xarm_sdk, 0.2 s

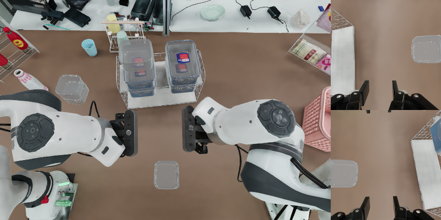R 182 -81 292, 19 34 -92, 98 4 22, 44. L 173 122 289, 24 -33 -91, -97 -5 -23, 43. Camera 1 4 909, 40 1 -91, 1 -100 0
right.set_servo_cartesian([181.6, -81.1, 292.3, 166.8, -18.7, 96.8])
right.set_gripper_position(424)
left.set_servo_cartesian([173.0, 122.4, 289.3, -165.6, -19.5, -91.8])
left.set_gripper_position(418)

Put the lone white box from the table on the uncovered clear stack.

right.set_servo_cartesian([143.4, -95.3, 243.8, 174.5, -19.7, 93.7])
right.set_gripper_position(467)
left.set_servo_cartesian([139.3, 107.4, 234.4, -173.2, -19.9, -90.3])
left.set_gripper_position(450)
